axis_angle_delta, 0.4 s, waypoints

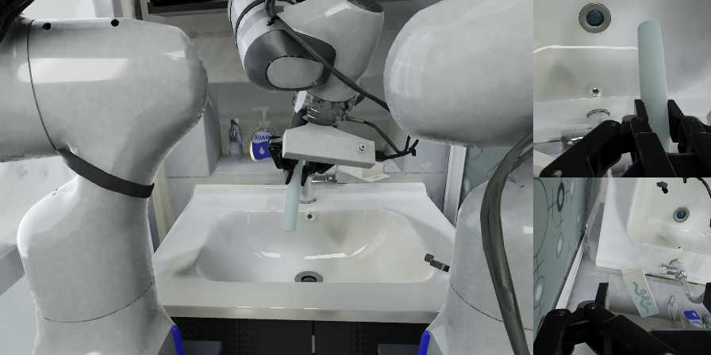R 341 -251 454, 24 6 -97, -20 98 1, 89. L 362 5 134, 47 24 -85, -15 97 19, 24. Camera -305 -6 375, 94 9 -34, 8 -100 -5

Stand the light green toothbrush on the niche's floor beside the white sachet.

right position: 0.0 0.0 0.0; rotation: -0.94 -0.20 -0.29 0.3
left position: 0.9 5.9 -0.9; rotation: -0.24 0.75 -0.62 13.7; gripper: 0.0
